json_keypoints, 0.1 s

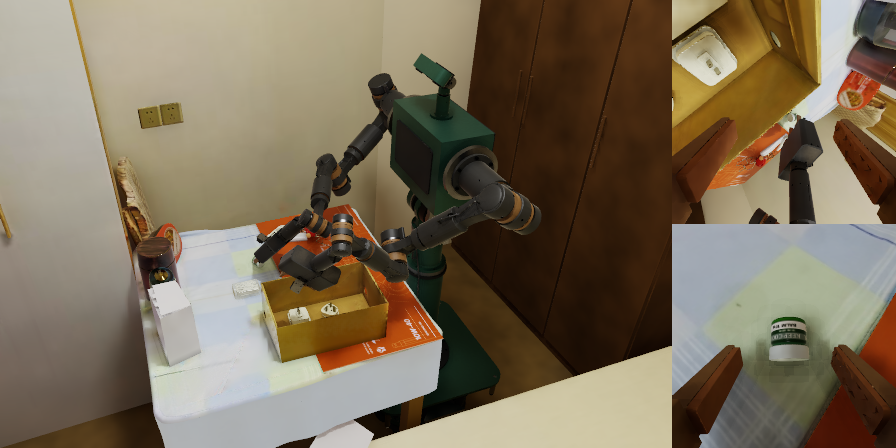R 552 -112 50, 40 -50 -77, -78 -62 0, 49. L 535 198 185, 28 -62 -73, 75 -33 57, 54. Camera 873 1473 1270, -28 -78 -56, -94 34 0
{"right": {"points": [504.4, -51.3, 142.4, 579.2, -89.9, 50.1, 524.8, -133.1, 50.2]}, "left": {"points": [501.1, 272.9, 272.8, 563.0, 185.7, 206.8, 507.2, 210.1, 164.2]}}

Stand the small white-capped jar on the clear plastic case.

{"right": {"points": [505.6, -54.2, 139.2, 579.7, -93.4, 46.9, 526.7, -135.4, 47.0]}, "left": {"points": [499.7, 270.3, 273.2, 561.4, 182.7, 207.8, 506.1, 206.7, 165.1]}}
